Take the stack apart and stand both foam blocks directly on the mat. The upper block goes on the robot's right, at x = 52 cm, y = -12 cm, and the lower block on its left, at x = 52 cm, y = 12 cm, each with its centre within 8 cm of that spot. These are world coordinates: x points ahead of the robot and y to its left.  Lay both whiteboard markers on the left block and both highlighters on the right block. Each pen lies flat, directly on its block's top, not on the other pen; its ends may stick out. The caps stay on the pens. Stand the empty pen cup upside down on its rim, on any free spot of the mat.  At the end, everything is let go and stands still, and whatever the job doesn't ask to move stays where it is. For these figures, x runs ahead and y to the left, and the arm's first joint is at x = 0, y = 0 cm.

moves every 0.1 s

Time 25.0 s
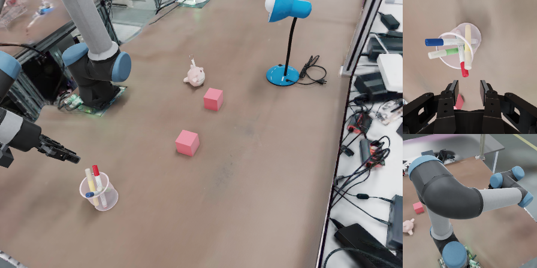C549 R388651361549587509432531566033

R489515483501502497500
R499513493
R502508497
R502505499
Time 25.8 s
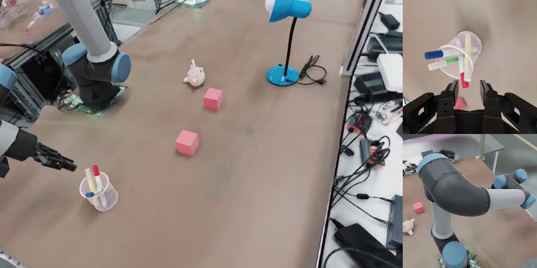C549 R386655358551586509434532568033

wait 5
R504507500500499500500
R509515499
R516526500500498500500
R521535500
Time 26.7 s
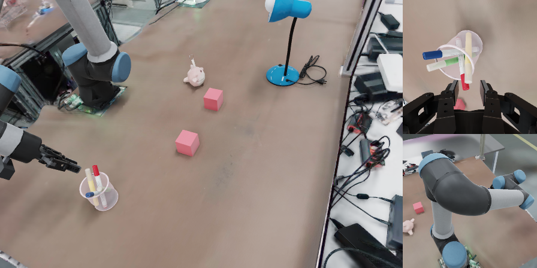C549 R388658358551586510433532567033

R519532501
R516528502
R510518502
R506510501
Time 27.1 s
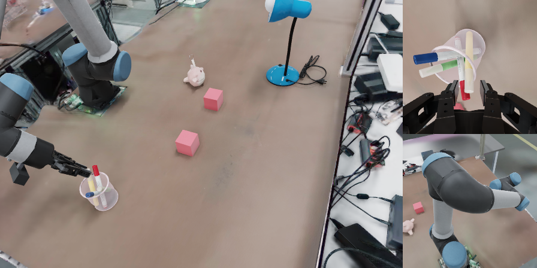C549 R392665358551586510432532566033

R503505501500500500467
R501502500500500500467
R500501500500500500467
hold
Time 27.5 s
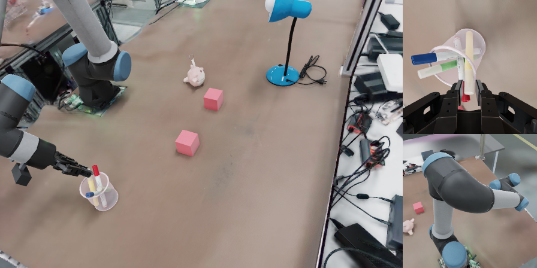C549 R393666358551586510432532566017

R500500500500500500479
R500500500500500500486
R500500500500500500486
R500500500500500500486
R500492504
R500484507
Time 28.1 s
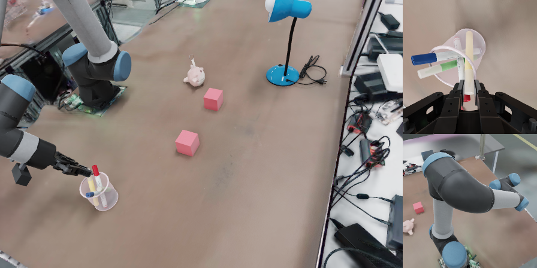C549 R393665359551586510432532566014

R501464517
R501446525
R500428533
R500415538
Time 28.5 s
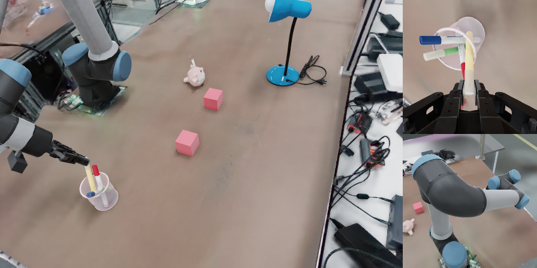C549 R394655364551585511432532567014

R507407539497500503490
R515404538495499505490
R528402534490499510490
R540401531487498514490
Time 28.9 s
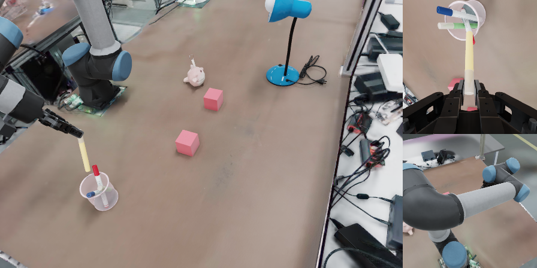C549 R397633372547588508431531565014

R551406530484498517490
R558411530481498519490
R569429535478498523490
R579445539475498526490
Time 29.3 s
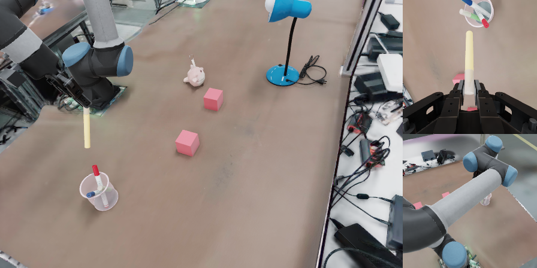C549 R411613380532595497424528559014

R587466542472497528490
R593482544470497529490
R592504544470497529490
R590523543470497528490
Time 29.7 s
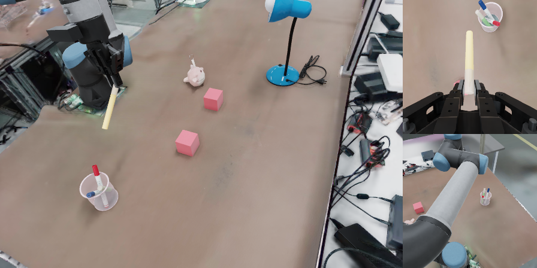C549 R432609389508597476417520551014

R587541542471497527490
R585553541472497526490
R577566537475497523490
R570575534478497521490
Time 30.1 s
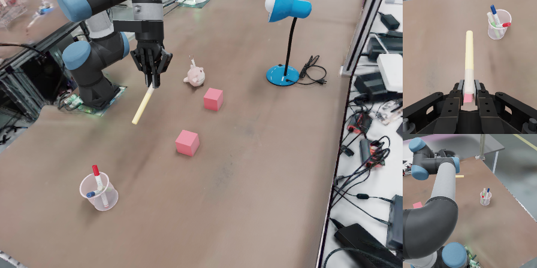C549 R453621398488589455412511546014

R559586530481498518490
R551594526484498516490
R546599523485498514490
R543601522486498514490
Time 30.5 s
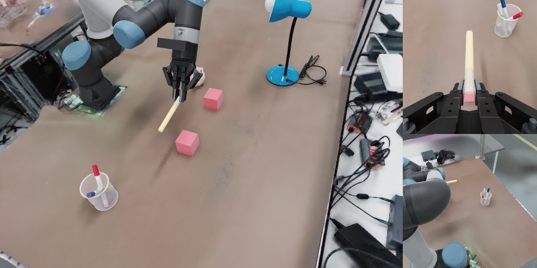C549 R467643405476579443410504543014

R535595518488498512490
R528589515490499510490
R517572510494499506490
R509556505497500503490
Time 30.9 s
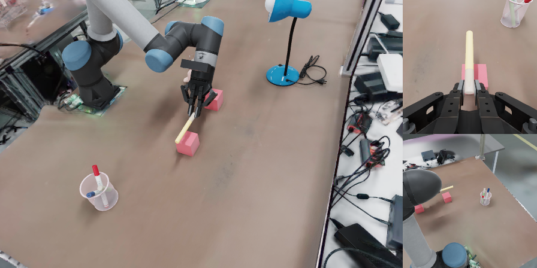C549 R474665408471572437409500542014

R504535502
R501519501
R500509500
R500503500
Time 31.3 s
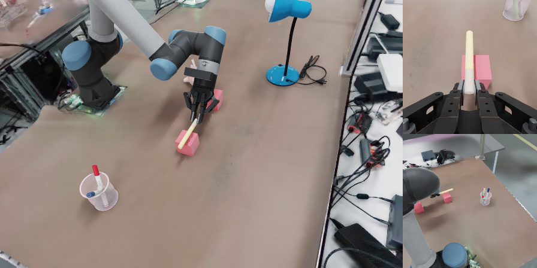C549 R474671409470571436409500542014

hold
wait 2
R500505499
R501510499
R501516498
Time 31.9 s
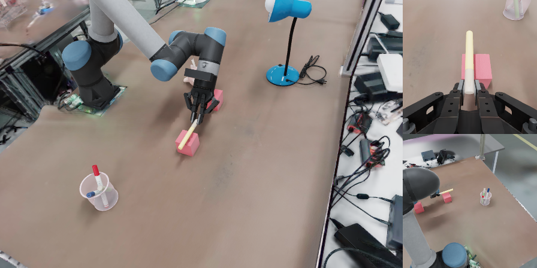C549 R475672409470571436409500542014

R501521498
R501519499
R501516499
R500510499
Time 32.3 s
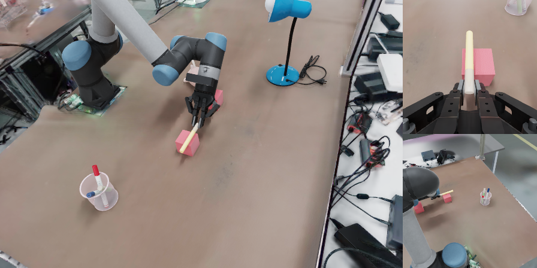C549 R475677408470571436409500542014

R500505499
R500502499500500500518
R499500499500500500518
R499500499500500500518
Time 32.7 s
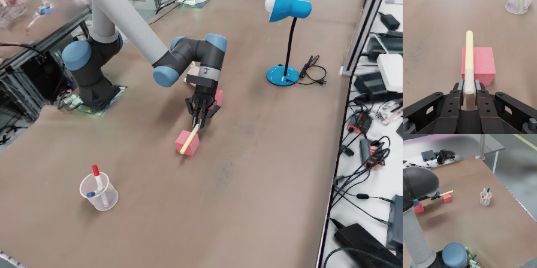C549 R475678408470571436409500542017

R499500499500500500518
R499500499500500500514
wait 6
R503488505
R505477511
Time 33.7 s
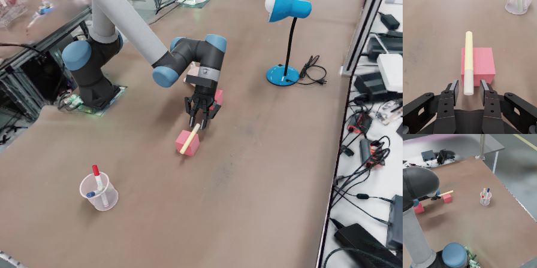C549 R475678408470571436409500542032

R500465509498507495500
R495456506496513490500
R479460488492527480500
R464466473488538471500
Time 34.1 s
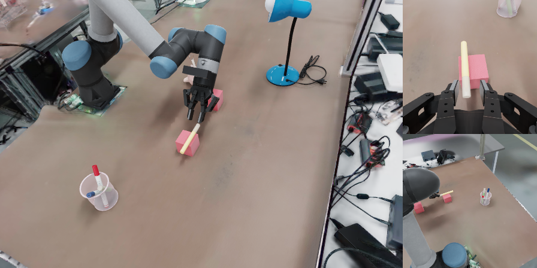C549 R473669409468571437415508552032

R453472460486546465500
R446477453484551461500
R443479449484553460500
R442480448484553459500
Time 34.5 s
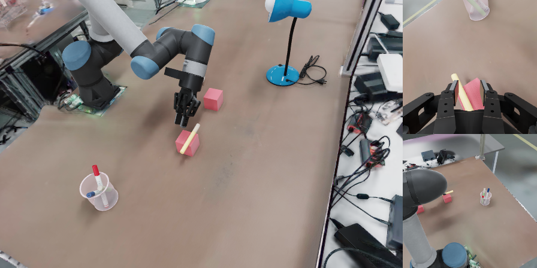C549 R461663398466574442448537577032

R441480448484553459500
R441481448483554459500
R441481448483554459500
R441481448483554459500
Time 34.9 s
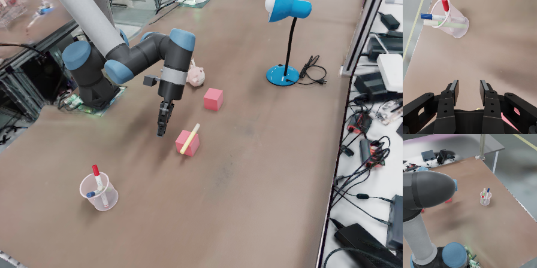C549 R446659386466577446502557582032

R441480448484554459500
R441480448484554459500
R442480448484554459500
R442480447484554460500
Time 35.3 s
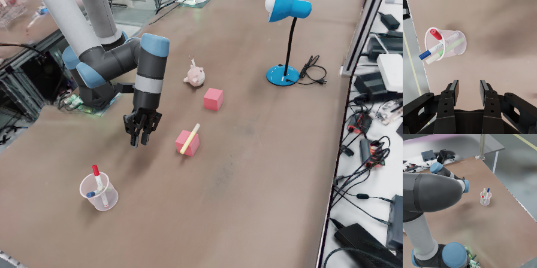C549 R432655373470581450555558560032

R442480447483554460500
R442480447483554460500
R445487448485549463500
R448495449486544466500
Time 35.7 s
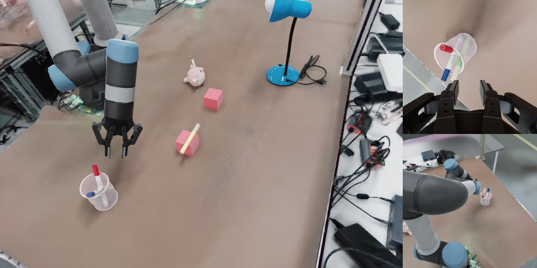C549 R418651360475584451590539521032

R460505457490532475500
R471514465493522483500
R483514478496512491500
R492512488498505496500
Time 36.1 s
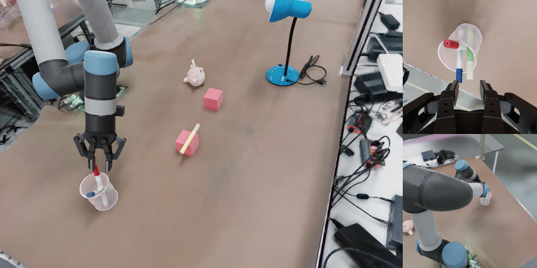C549 R410653351478584450597524498032

R497508495
R500505498
R500503500
hold
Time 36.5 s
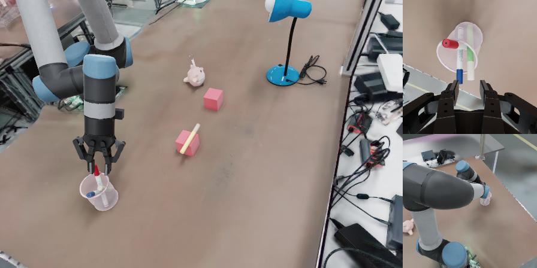C549 R409654351478584450597524497032

hold
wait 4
R499508495501499500500
R497516491502499501500
R495527485
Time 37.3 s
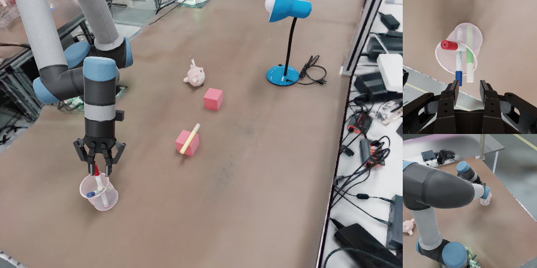C549 R409656350478584451597524498032

R493535479502499501500
R493532480
R494527482
R496517488
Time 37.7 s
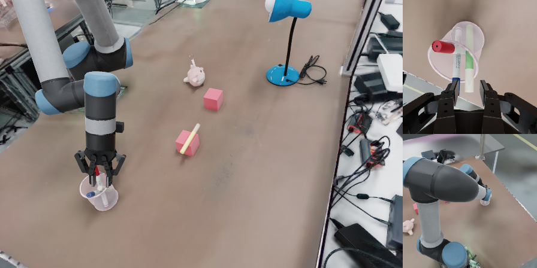C549 R407664346478585452597525499032

R498508493
R499503495500500500467
R500500497500500500467
R500499497500500500467
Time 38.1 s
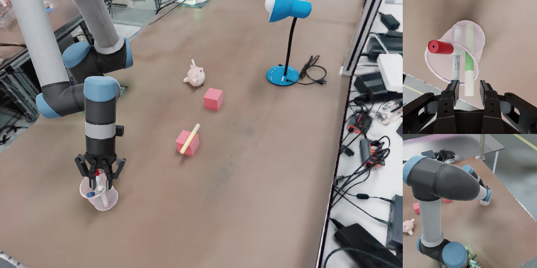C549 R407666345478585452597525499026

R501498498
R501499498500500500480
R500499499500500500486
R500499500500500500486
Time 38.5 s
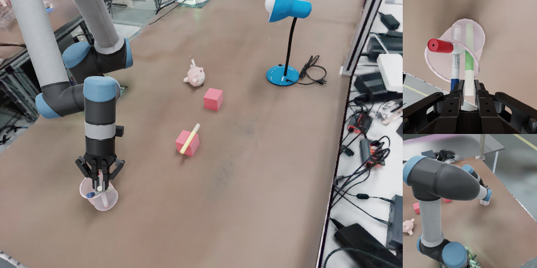C549 R407666344478585452597525499014

R500500500500500500486
hold
R502493497
R503485494
R508466485
R512448477
R516430470
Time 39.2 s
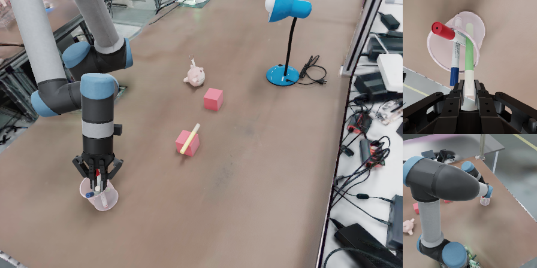C549 R408660341478585453597525499014

R519418465
R523419469502502499490
R526423476504503497490
R534451502513508493490
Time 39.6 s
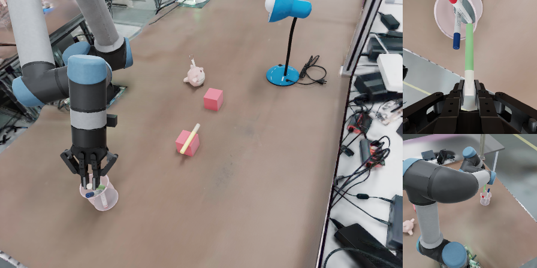C549 R413642333478586455597524498014

R542477527522513489490
R550506555532518484490
R557528575540522481490
R560538586544525479490
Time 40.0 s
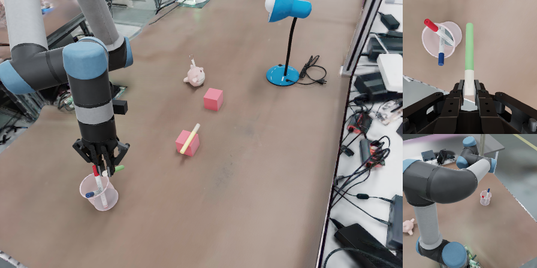C549 R424641343485597479599513490014

R562544591546526478490
R562544592546526479490
R563544591546526479490
R562543589545526479490
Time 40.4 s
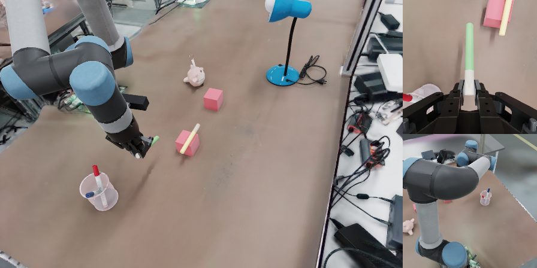C549 R439652364503598518596502471014

R562543588545526479490
R552546573538521483490
R542549559531517486490
R526545537520511492490
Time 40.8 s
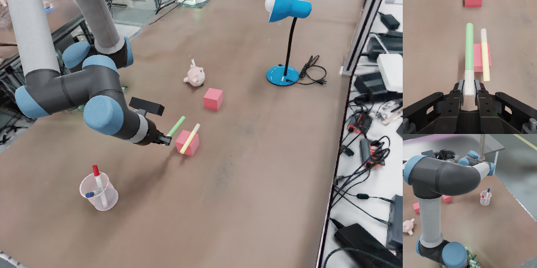C549 R452663382524586546589499455014

R513542520510506496490
R505529510505503498490
R501518504
R500510502
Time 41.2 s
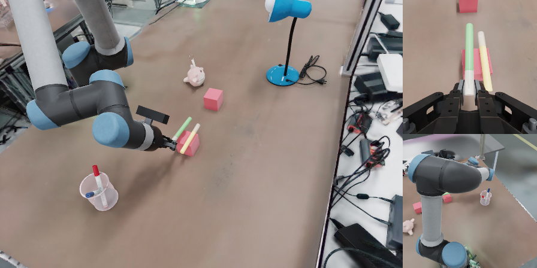C549 R455670385528582550587500451014

R499505501
R499503501
R499502501
R500502501
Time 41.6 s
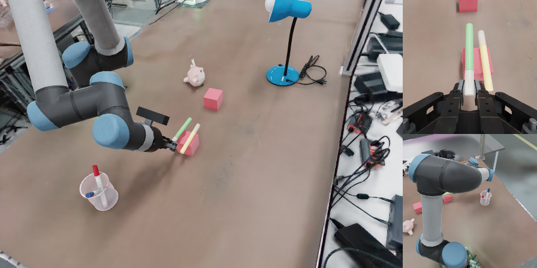C549 R454671385528582550587500451014

hold
hold
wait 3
R500505500499499501490
R500510500
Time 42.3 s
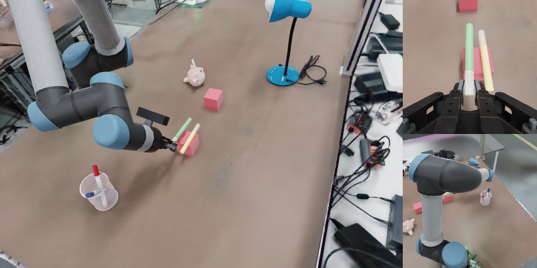C549 R454672385528582550587500451014

R500516500
R500521500
R500519501
R500515501
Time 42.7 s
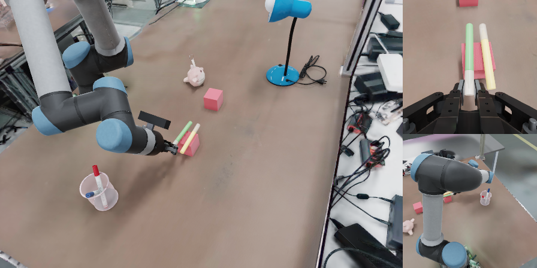C549 R454676385528582550587500451014

R500510501
R500505501
R500502501499499500514
R501501501499499500511
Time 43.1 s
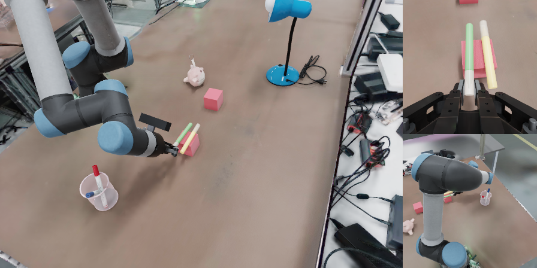C549 R454678385528582550587500452014

R501500501499500500511
R501500501500500500511
R500499500500500500509
hold
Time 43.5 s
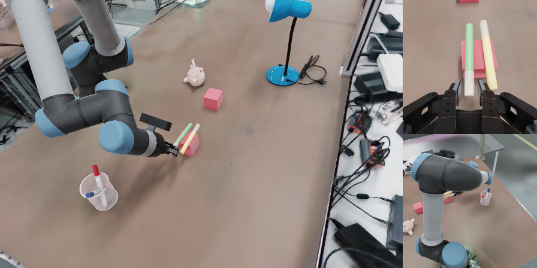C549 R454678386527582549588500452025

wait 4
R498488495
R496476492
R484463482494496501500
R472453472489492501500
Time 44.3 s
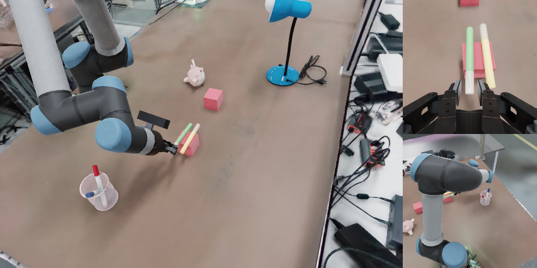C549 R453673384527583549588500453025

R452453460478484502500
R435457451469477503500
R422461445462471504508
R414465441457468504508
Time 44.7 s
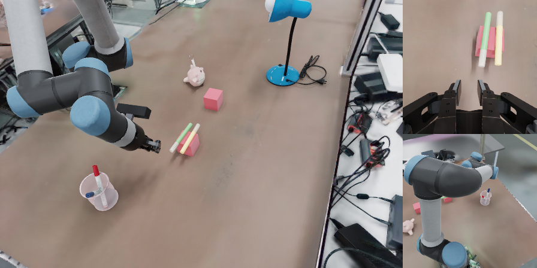C549 R440663374518593533595492470025

R410466440455466505508
R409467440455466505508
R409467440455466505500
R410467441455466505500
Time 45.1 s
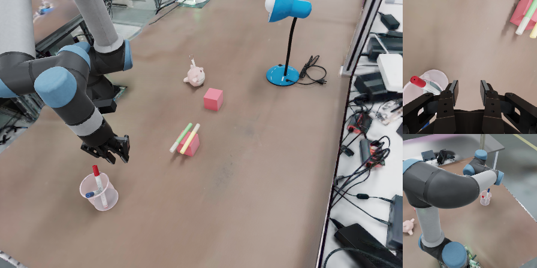C549 R418655359510599500599490502033

R419477444459469505500
R428486448463473505500
R449501460473481504500
R468513470483487503500
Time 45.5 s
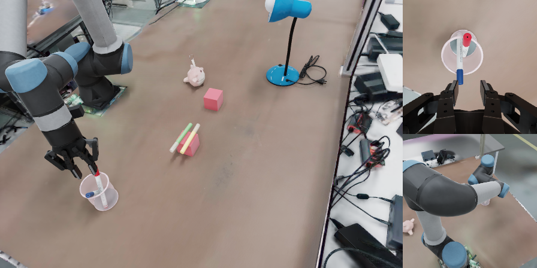C549 R401651346510595471596498526033

R483514483491493501500
R494513492497497500500
R498509497
R499507499
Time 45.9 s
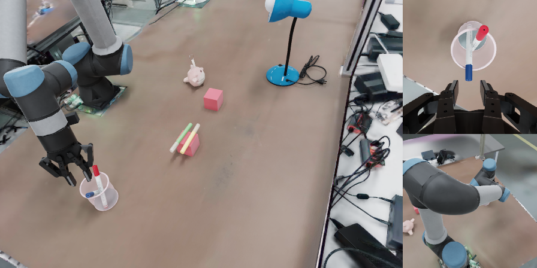C549 R399653343511594467595500531033

R499505500
R499504500
R499504500
R499503500
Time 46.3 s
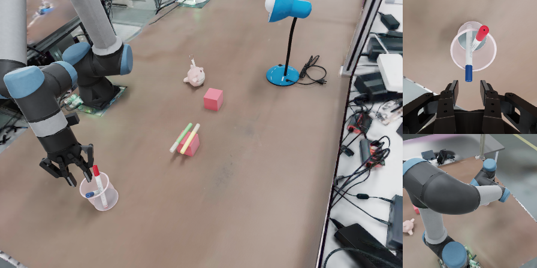C549 R399654343511594467595500531033

R500503500
hold
hold
hold
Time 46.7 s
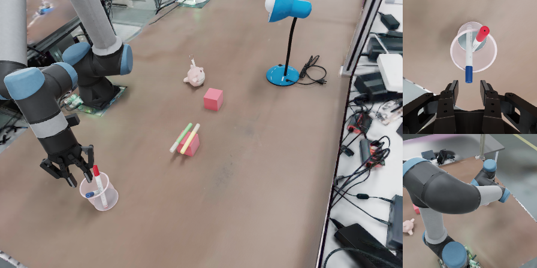C549 R398654343511594467595500531033

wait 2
R501508498499501500500
R501517495
R503529491
R504538488498501500500
R504535489
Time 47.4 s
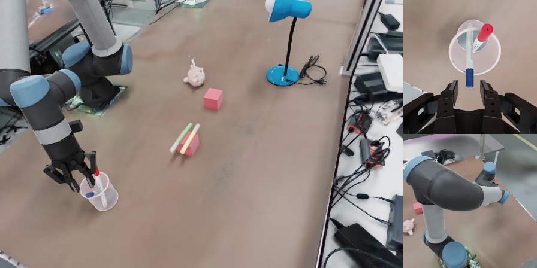C549 R399660341511594466596500529033

R504530490
R503519494
R502510497
R502505499500500500467
